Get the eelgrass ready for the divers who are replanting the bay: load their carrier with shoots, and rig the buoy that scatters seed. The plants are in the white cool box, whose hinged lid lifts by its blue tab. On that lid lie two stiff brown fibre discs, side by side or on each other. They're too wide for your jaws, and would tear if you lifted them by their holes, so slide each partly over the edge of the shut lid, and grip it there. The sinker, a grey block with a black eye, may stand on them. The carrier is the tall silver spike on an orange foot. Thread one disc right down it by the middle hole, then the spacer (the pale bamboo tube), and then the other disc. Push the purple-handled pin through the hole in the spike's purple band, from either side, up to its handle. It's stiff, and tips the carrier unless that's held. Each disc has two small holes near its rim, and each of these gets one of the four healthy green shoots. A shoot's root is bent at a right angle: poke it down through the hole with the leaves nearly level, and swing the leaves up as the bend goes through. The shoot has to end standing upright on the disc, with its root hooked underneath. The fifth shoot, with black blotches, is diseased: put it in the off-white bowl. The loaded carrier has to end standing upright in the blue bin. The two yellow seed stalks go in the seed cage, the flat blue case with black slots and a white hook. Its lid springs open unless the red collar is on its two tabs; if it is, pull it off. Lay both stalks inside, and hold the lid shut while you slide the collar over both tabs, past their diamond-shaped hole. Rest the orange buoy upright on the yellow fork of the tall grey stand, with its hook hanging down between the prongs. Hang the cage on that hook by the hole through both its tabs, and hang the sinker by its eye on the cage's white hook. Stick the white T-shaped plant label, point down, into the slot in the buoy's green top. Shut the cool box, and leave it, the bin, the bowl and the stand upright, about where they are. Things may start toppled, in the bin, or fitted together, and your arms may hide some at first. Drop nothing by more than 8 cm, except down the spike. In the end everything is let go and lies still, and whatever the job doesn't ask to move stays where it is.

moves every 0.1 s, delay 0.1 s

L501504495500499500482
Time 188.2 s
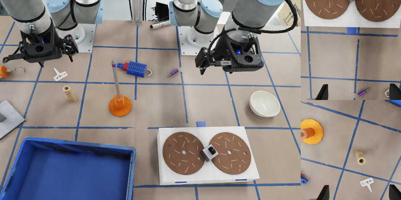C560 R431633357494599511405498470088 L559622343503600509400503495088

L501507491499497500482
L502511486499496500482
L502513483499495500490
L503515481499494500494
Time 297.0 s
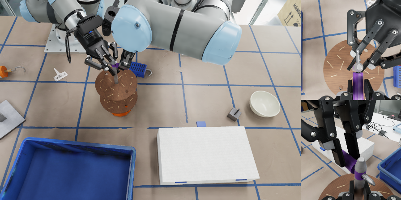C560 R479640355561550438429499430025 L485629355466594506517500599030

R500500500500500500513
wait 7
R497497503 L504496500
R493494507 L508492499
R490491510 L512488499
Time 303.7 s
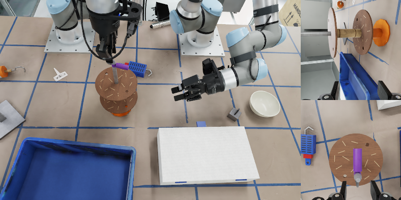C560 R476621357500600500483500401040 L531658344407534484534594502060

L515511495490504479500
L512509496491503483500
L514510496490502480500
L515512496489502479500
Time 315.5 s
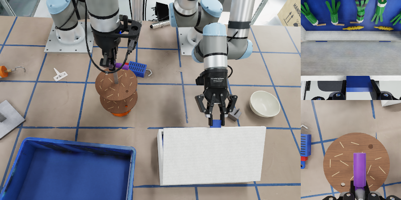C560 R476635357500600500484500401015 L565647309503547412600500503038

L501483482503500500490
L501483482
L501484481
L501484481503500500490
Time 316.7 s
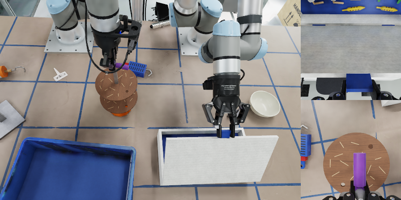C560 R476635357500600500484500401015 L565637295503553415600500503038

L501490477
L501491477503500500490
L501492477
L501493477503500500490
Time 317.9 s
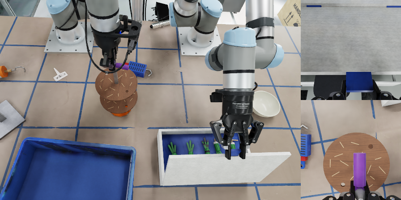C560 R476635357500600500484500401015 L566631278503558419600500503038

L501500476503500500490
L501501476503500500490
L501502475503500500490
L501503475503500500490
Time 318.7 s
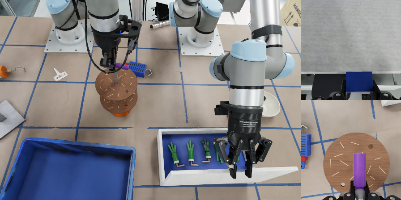C560 R476635357500600500484500401015 L566630266503561421600500503038

L501506477504500500490
L501507477504500500490
L501506483
L501506485
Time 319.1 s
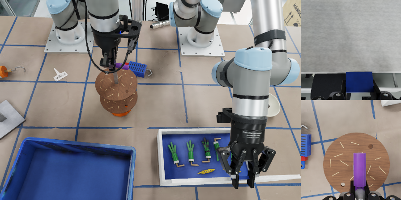C560 R476635357500600500484500401015 L566630261503563422600499503038

L501506487
L500506490
L500505493
L500505496501500500518
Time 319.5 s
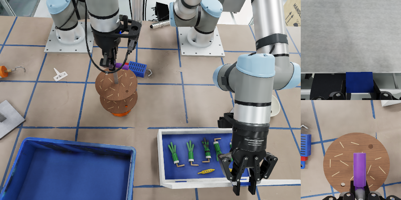C560 R476635357500600500484500401015 L566631258503564423600499503038

L500504498501500500518
L500504500501500500518
L500504500501500500518
L500503500501500500517
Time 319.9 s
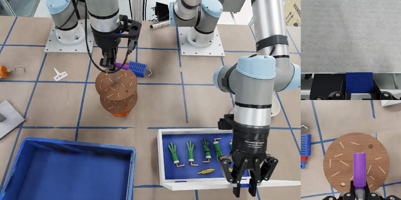C560 R476635357500600500484500401015 L566632257503564423600499503047

hold
hold
hold
hold
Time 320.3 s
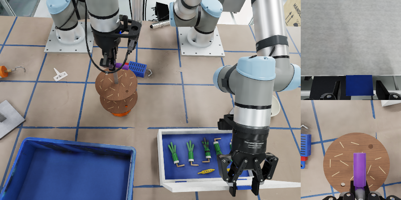C560 R476635357500600500484500401015 L566632257503565424600499503056

hold
hold
hold
L500498503
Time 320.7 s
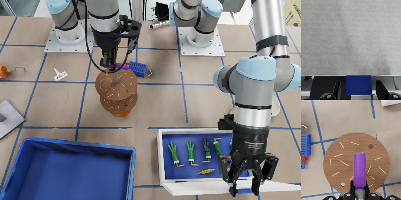C560 R476635357500600500484500401015 L566632257503565424600499503056

L499496506
L499493509
L499492510
L499491510
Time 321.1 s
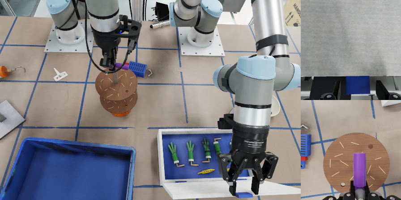C560 R476635357500600500484500401015 L566632258503565424600499503056

L499491510
L500492509
L500492509
L500493508
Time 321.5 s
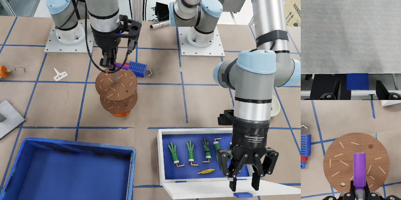C560 R476635357500600500484500401015 L566630260503565424600499503056

L500493507
L500494506
L500494505500500500475
L500495505500500500475
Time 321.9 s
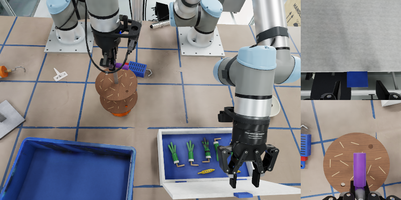C560 R476635357500600500484500401015 L566629261503565424600499503056

L500495505500500500475
L500495505
L500496505499500501487
L500496504
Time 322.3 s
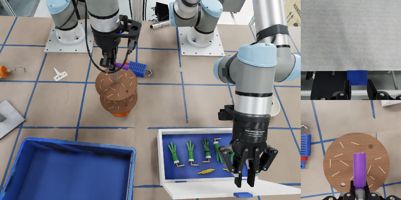C560 R476635357500600500484500401015 L566628262503565424600499503030

L500496504
L500495504
L500495504
L500495504
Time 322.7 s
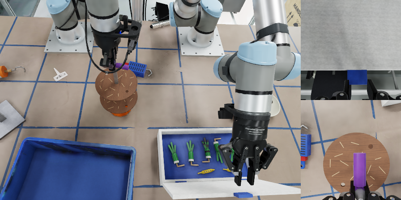C560 R476635357500600500484500401015 L566627263502565424600500503030

L500495504
L501495504
L501496504
L501497503
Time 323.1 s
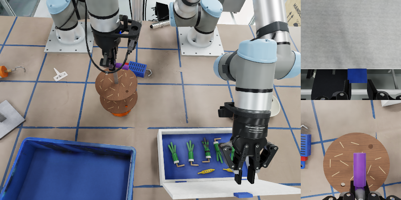C560 R476635357500600500484500401015 L566626264502564424600500503030

L500497503
L500498502
L500498501
hold
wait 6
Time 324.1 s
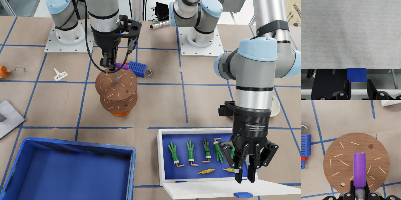C560 R476635357500600500484500401015 L566626264502564424600500503030

hold
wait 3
L503506501502500499500
L510518504507500498500
L520537510514500497500
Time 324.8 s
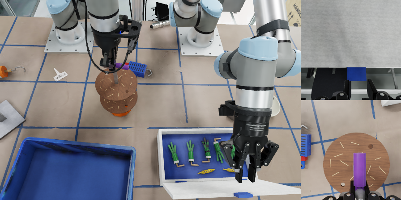C560 R476635357500600500484500401015 L566626264502565424600500503030

L532558518522500497500
L542578528530500496500
L550592540537501497500
L554599553542502498500
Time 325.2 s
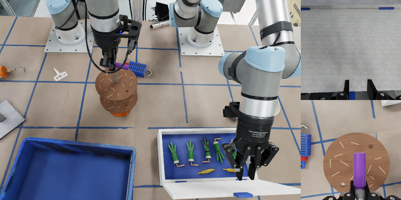C560 R476635357500600500484500401015 L573638268504576435600497503030

L554599564544502500500
L552594573545503501500
L546584577543504503500
L539570576539504504500
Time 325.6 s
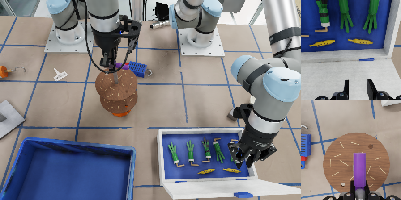C560 R476635357500600500484500401015 L586661282505594465600495500030

L530555568533503505500
L521539553525503504500
L513525535516502503500
L508514520509501502500
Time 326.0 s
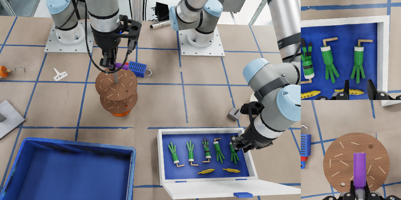C560 R476635357500600500484500401015 L594675298501600493600499496030

L504508510505501501500
L502504504
L501503502
hold
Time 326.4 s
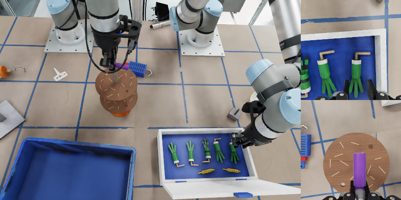C560 R476635357500600500484500401015 L595678302500600499600500495030

hold
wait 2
R500495500 L501506499
R501489499501498500490 L501511499
R504490494501492500490 L500516499
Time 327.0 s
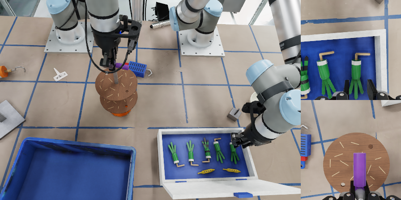C560 R476635357500600500484500401015 L595678302500600500600500495030

R508490489500485500490 L500520500
R511494485500479500490 L500522500
R513497483499475500490 L500523500500499500500
R514499482499473500490 L500523500
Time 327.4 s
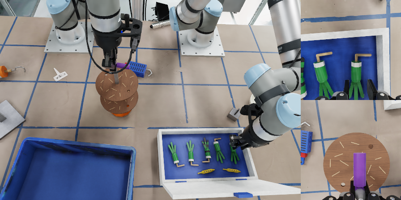C560 R477633355500600500495500400015 L596682302500600500600500495030

R514501481499472499490 L499523500
R514501480499472499490 L499520500
R515501480499472499490 L499518500
R515500480500472499490 L499516500
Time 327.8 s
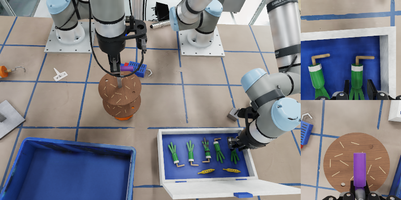C560 R480634351500600500518500402015 L596688302500600500600500496030

R515499480500472500490 L499515501
R515498480500471500490 L499511501
R515497480500471500490 L499508501
R515497480499471500490 L499505501
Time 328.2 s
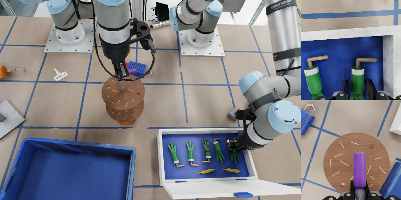C560 R483634346500600500540500408015 L596691302500600500600500496030

R515496480499472500490 L499503500
R515496480499472500490 L499501500500500500470
R515496480500472500490 L499500500500500500470
R515496480500472500490 L500499500500500500470
